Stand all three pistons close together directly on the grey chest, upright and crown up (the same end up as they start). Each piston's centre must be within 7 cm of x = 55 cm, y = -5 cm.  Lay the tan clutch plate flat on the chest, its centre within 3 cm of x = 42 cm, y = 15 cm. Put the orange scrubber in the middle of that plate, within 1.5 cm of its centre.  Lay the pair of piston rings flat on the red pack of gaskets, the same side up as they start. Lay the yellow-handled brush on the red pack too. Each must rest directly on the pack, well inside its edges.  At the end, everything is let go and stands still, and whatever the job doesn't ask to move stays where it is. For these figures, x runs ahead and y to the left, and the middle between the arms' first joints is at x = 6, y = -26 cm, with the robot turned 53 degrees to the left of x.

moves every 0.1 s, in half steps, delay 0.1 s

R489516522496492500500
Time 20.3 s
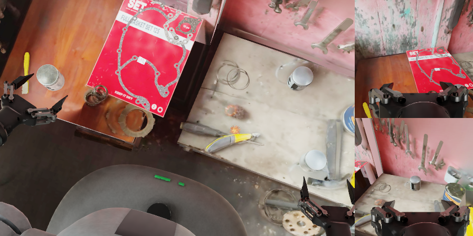C580 R583757263505558581600500494097e531719126 L426757314548556568584496445097e396721173

R478530541491486499500
R472536554489482500500e602512517
R471538555489482500500e608508521
R470540553488480498500
R469540551489480500500
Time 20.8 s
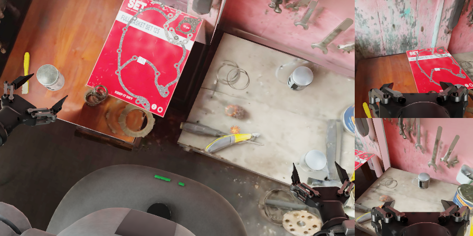C580 R578764273496564577600500505097e549721130 L426757314548556568584496445097e396721173

R469542551488480498500
R472546548488480496500
R469544547488478496500
R471544546486480497500e635452577
R474546547487480494495e624454588
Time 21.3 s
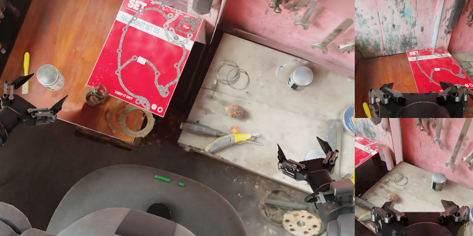C580 R570773287485570570598500520097e580715142 L426757314548556568584496445097e396721173

R475548545486480493495
R472548544487480494495
R472548544488480496500
R474550543488482496500e561474603
R475550540487482494500e554474606
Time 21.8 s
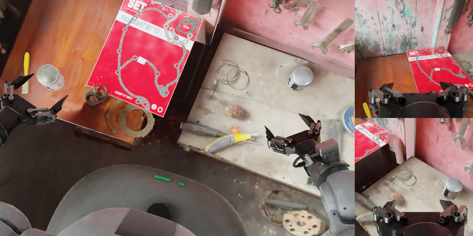C580 R564781299478576561594499535092e601710163 L426757314548556568584496445097e396721173

R476554538486482493500
R473554539485482495500
R470552542488482496500e520488604
R472550542489482494500
R471552540487482494500
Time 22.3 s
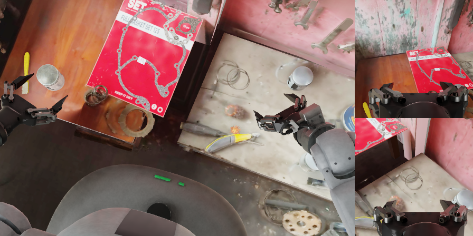C580 R558792312473583549586498550092e611705191 L426757314548556568584496445097e396721173

R469548547489484494500e496498601
R483530528494490496500
R482528520494490496500
R487528527494490496500
R482524535494490496500
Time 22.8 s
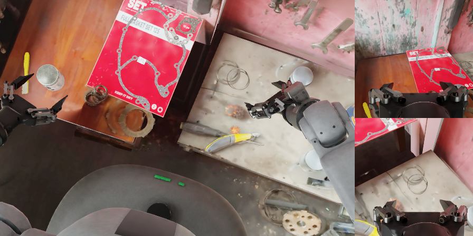C580 R553800319471587541580499559092e610705208 L426757314548556568584496445097e396721173

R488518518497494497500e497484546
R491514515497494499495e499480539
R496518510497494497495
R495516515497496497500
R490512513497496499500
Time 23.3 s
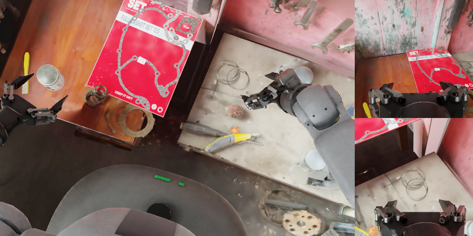C580 R550804325471589536576499565088e608703220 L426757314548556568584496445097e396721173

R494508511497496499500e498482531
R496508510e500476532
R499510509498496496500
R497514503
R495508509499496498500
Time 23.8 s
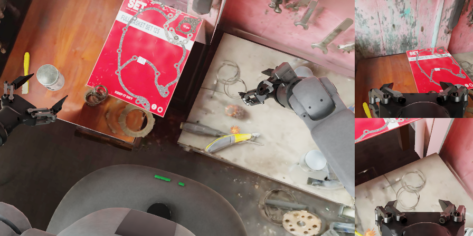C580 R549806327471589534574499567088e607700226 L426757314548556568584496445097e396721173

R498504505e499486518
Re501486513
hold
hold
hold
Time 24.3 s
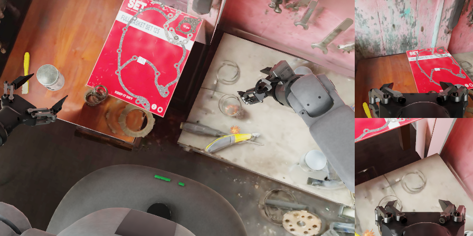C580 R548807328471590533573499568088e607699228 L426757314548556568584496445097e396721173

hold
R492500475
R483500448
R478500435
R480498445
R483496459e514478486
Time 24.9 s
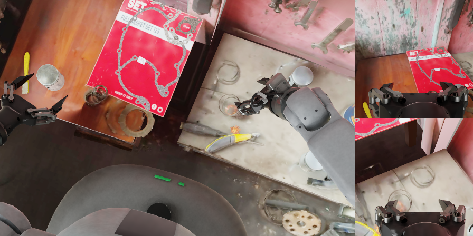C580 R546807320471590533573498568088e609699223 L426757314548556568584496445097e396721173

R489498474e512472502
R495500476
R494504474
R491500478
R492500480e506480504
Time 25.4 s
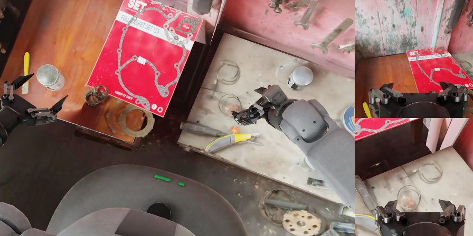C580 R544807314471590533573498568088e611695221 L426757314548556568584496445097e396721173

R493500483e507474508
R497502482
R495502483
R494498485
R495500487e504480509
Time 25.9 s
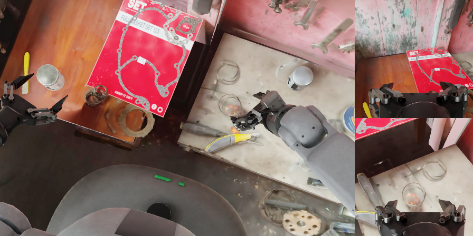C580 R543807311471590533573498568088e612692221 L426757314548556568584496445097e396721173

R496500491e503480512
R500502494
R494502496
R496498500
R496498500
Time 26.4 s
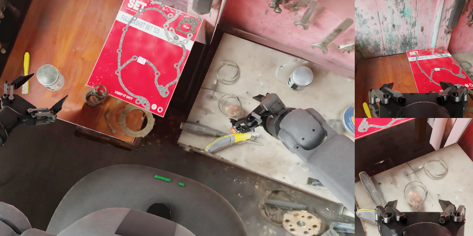C580 R543807309471590533573498568087e613689222 L426757314548556568584496445097e396721173

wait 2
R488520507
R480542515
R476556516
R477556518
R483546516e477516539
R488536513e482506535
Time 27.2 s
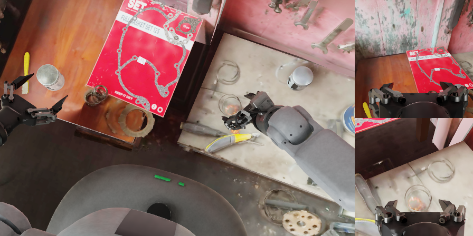C580 R537817312471590533573499568087e608695228 L426757314548556568584496445097e396721173

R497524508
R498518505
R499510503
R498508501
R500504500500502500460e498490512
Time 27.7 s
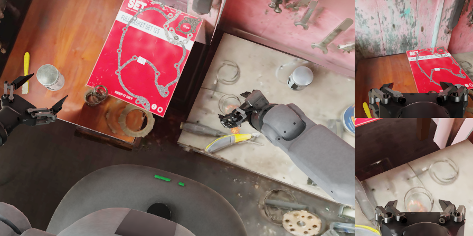C580 R536822314471590533573499568087e606696233 L426757314548556568584496445097e396721173

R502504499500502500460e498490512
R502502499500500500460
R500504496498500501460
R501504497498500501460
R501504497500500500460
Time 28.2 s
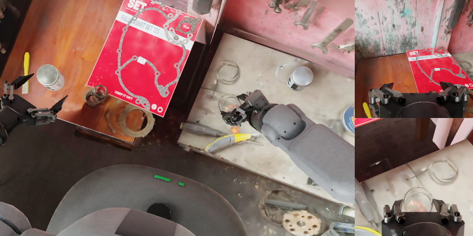C580 R536822315471589534574499567065e606695234 L426757314548556568584496445097e396721173

R501464497
R500424496
R500436504
R499476503
R500500496
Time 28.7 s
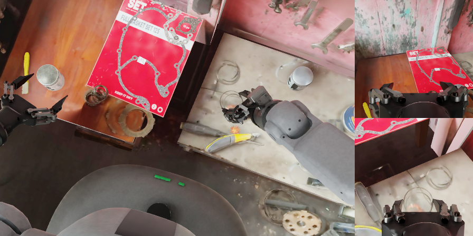C580 R536812315471589534574499567065e608690232 L426757314548556568584496445097e396721173

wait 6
R488476503
R476452505
R467434515
R467436515e500460522
R461440516e494458533
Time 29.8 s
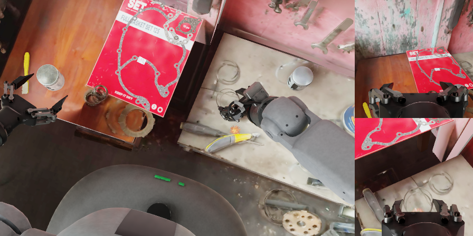C580 R532803315471590533574499567065e609688233 L426757314548556568584496445097e396721173

R454448514
R444462512
R439464520
R434472523e469480556
R430478524e463476563
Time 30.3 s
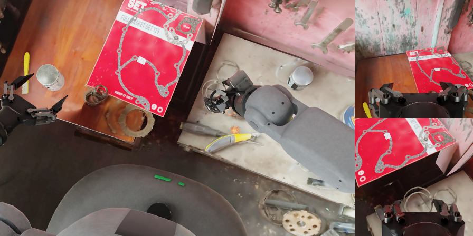C580 R522794318471590533575499567065e607683239 L426757314548556568584496445097e396721173

R431492521
R432500519
R432498523
R430496524e449486560
R431496526e444476564
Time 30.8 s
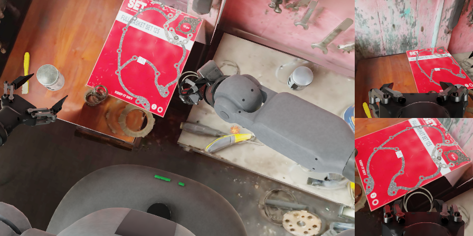C580 R504791324471590533574500567065e597682253 L426757314548556568584496445097e396721173

R434500524
R435502522
R434500523
R457498517e456472540
R463502515e454464540
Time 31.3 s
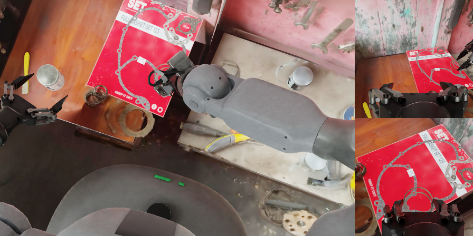C580 R488791328470589533574500567065e585681264 L426757314548556568584496445097e396721173

R468508517
R461510511
R476504510
R487510510e474484517
R494518507e476484516
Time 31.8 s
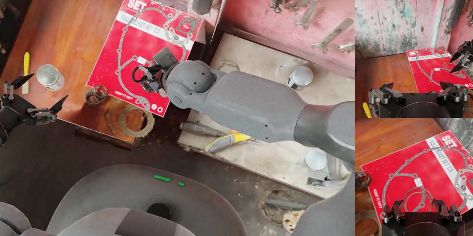C580 R481792331470589533574499567065e577677270 L426757314548556568584496445097e396721173

R498520505
R497518503
R495514504
R495512504
R496512506
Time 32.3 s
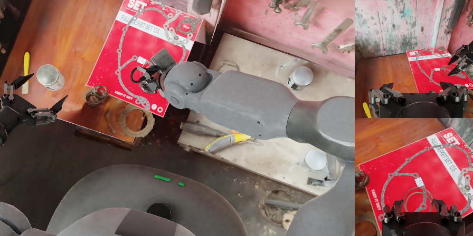C580 R480796331471590533574499567065e573677273 L426757314548556568584496445097e396721173

R496512506e488498507
R497510503e488496507
R499504503499498498518
R502500504500500500518
R503498507502500499516
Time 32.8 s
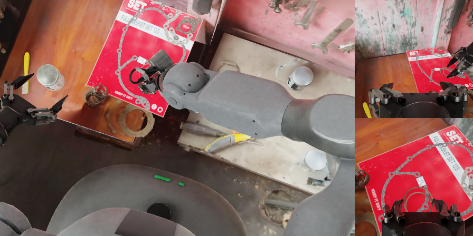C580 R479798331471590533574499568071e571677273 L426757314548556568584496445097e396721173

R502498504500500500506
R502500504
R502500504
R502498506
R500498504
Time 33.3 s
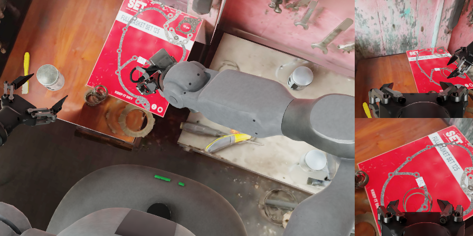C580 R479798331471590533574500568081e572676273 L426757314548556568584496445097e396721173

R500498504
hold
R502500504
R502500504
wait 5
R507472497
R515446490502502499500
R534444488503506501500
R547462483502508504500
R566482486502514504500
R571494489502516504500
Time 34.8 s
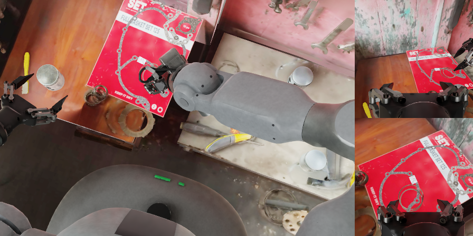C580 R487789330472589536577499564081e580670269 L426757314548556568584496445097e396721173

R572504486502516504500
R573504490503516503500
R573504490503514501500
R573504488503514501500
R573502490503516503500
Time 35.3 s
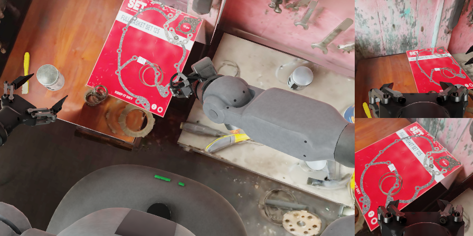C580 R504789329475587542584499553081e592670260 L426757314548556568584496445097e396721173

R573504488503516503500
R573504488503516501500
R573506488503514501500
R573506488503514503500
R573506488503516503500
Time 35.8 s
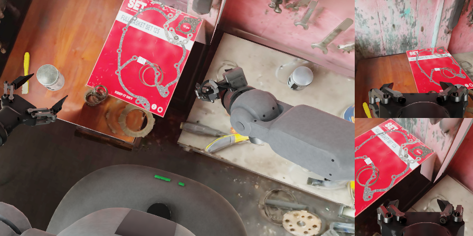C580 R522789328479585548591499542081e602670249 L426757314548556568584496445097e396721173

R573508488503516501500e538518444
R571510489503516501500e535520443
R572508490503516503500
R571508493503516503500
R571512489503516501500
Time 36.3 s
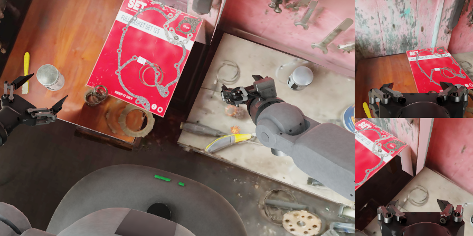C580 R540791326485583553596499530081e609672237 L426757314548556568584496445097e396721173

R573514488503516501500
R573514490504516500500e521518446
R576514491504516500500e521520444
R574512492503516503500
R576508495505516502500
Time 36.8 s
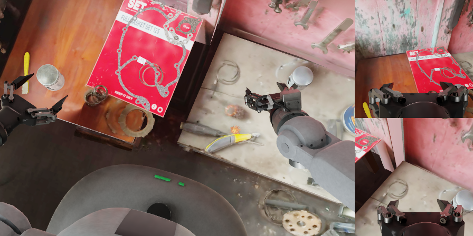C580 R557794324491581558599499517081e614675226 L426757314548556568584496445097e396721173

R575512493504516500500
R573514490502516499500
R569512489502514499500
R559510491503512501500e507514465
R548510491503510501500e506516467
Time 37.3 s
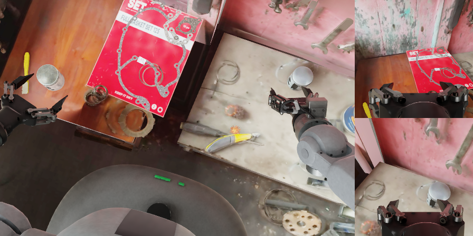C580 R572796324497579561600499506081e616675219 L426757314548556568584496445097e396721173

R529504497502508499500
R522500502502506499500
R520502501503504501500
R523504497503506501500
R522504495
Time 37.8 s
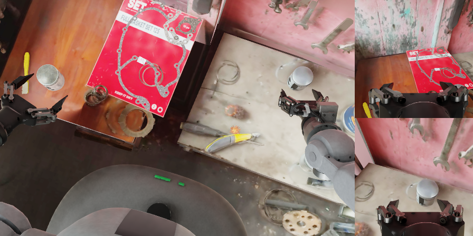C580 R581798323501578563600499499081e617677214 L426757314548556568584496445097e396721173

R516502498
R514502498500504500500
R514502498
R514502497
R514502498500504500500
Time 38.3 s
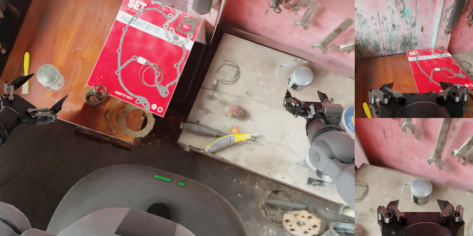C580 R584798322503578563600499497081e618678213 L426757314548556568584496445097e396721173

R508500499
hold
hold
hold
R500516517
R501534534503500501500
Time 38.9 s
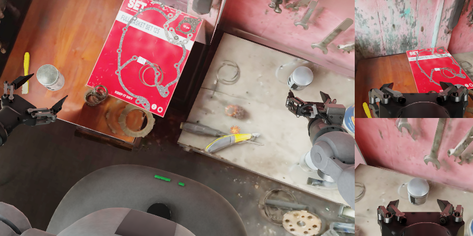C580 R586799323504578563600499495081e617678214 L426757314548556568584496445097e396721173

R501544545
R503546544
R502542542
R503540540
R501530530
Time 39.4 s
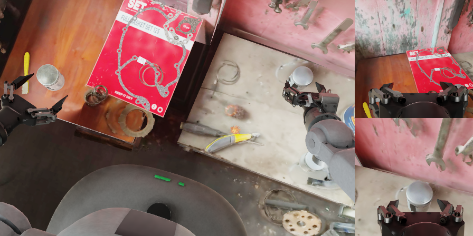C580 R586809332503577563600499495081e614684223 L426757314548556568584496445097e396721173

R500522522e489524511
R500510511500500500460e496518500
R502502504500500500460
R502498504500500500460
R502500499500500500460
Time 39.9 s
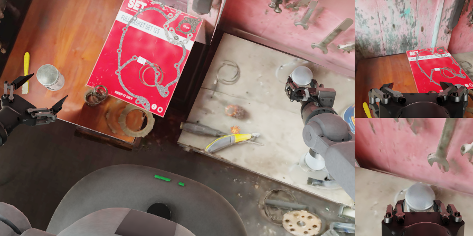C580 R586813335503577563600499495055e612688226 L426757314548556568584496445097e396721173

R502500499500500500460
R502500499500500500460
R502466499
R502430499
R500442506
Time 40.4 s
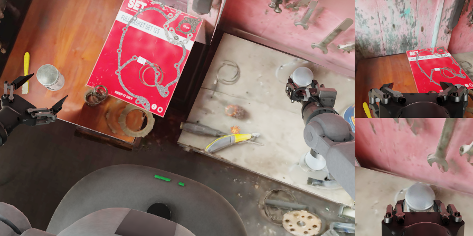C580 R586809335504578563600499495055e612687225 L426757314548556568584496445097e396721173

R497476503
R498500496
hold
hold
R500502474
R501504448
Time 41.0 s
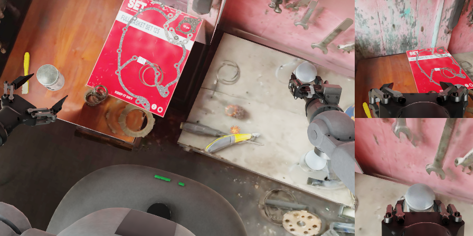C580 R586804335503577564600499495055e614684222 L426757314548556568584496445097e396721173

R501506433
R501504433
R501502459
R501508465e506506467
R499508466e504508468
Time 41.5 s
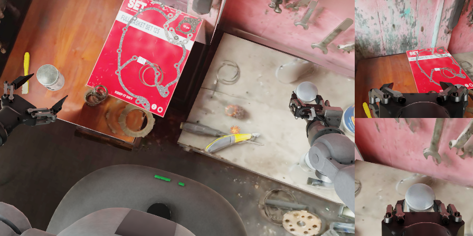C580 R586805322503577563600499495055e617682214 L426757314548556568584496445097e396721173

R500510463
R501502482
R501510491
R500516496
R500518496
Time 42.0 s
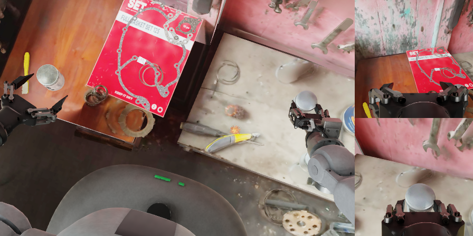C580 R587808316504577563600500495055e617683209 L426757314548556568584496445097e396721173

R499514498
R499512498
R499512498
R499512498
R500512500
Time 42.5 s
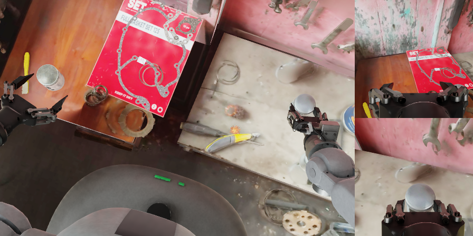C580 R587811315504577563600500495055e617685210 L426757314548556568584496445097e396721173

R500508500
R500504500500498500517
R499500503500498500517
R501500502500500500515
R501500502499500498505
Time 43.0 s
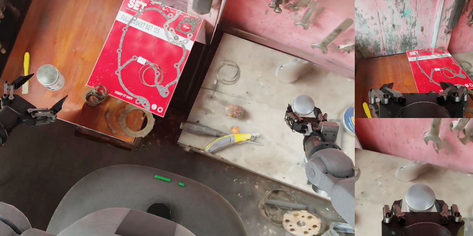C580 R586812315503577563600500495068e617686211 L426757314548556568584496445097e396721173

hold
hold
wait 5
R499472492
R500444485
R503432475
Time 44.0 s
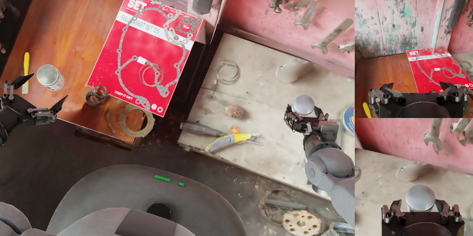C580 R586809314504578563600499496070e617684209 L426757314548556568584496445097e396721173

R502434467501504502500
R503454449501510502500
R505470438501512502500e504488429
R504490425498514501506e501494433
R507494426498514501506
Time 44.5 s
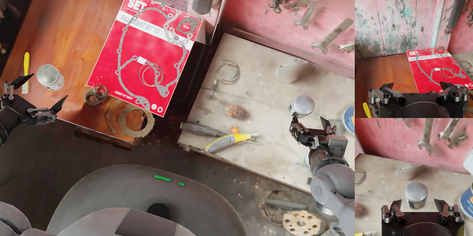C580 R587798303507578562599499489071e619678195 L426757314548556568584496445097e396721173

R504496429499514503506
R507498426498514501500
R505502422498514501500
R503502423498514501500
R506502429498514501505
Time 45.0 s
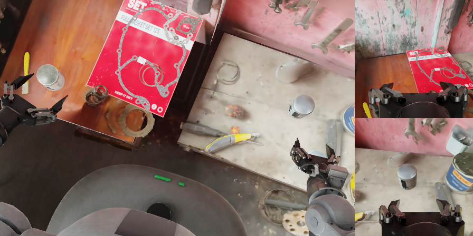C580 R589798286515578560597499477077e619675183 L426757314548556568584496445097e396721173

R504500440498512501505
R504500451498510501500
R501500471
R501500476
R501500476500504500500
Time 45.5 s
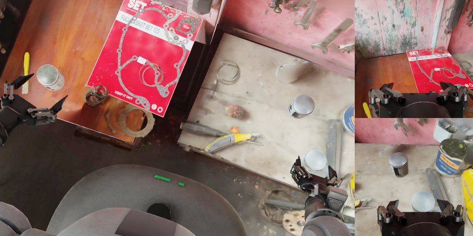C580 R590798274519579558595499470082e618672177 L426757314548556568584496445097e396721173

R502502473
R501500480500504500500
R502500484
R500500485498504501500
R500500485
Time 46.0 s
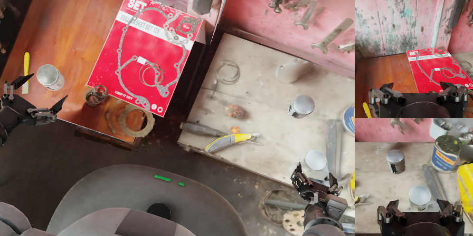C580 R591798270521579558595499467082e617671175 L426757314548556568584496445097e396721173

R500500485
R500500485501502502500
R501500491
R500500496
hold
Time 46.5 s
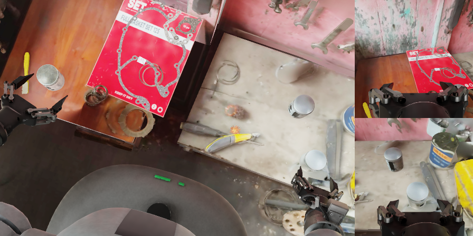C580 R591798267521580557594499465082e617671174 L426757314548556568584496445097e396721173

hold
R505518511
R510538524
R514548533
R514550533
R513544532
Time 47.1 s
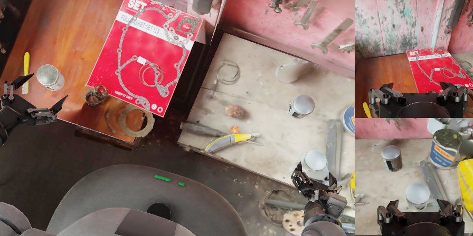C580 R593804271521580557594500465082e618675180 L426757314548556568584496445097e396721173

R512540530499500498500
R509530522
R505522517
R504510509500502500460
R502502506500502500460
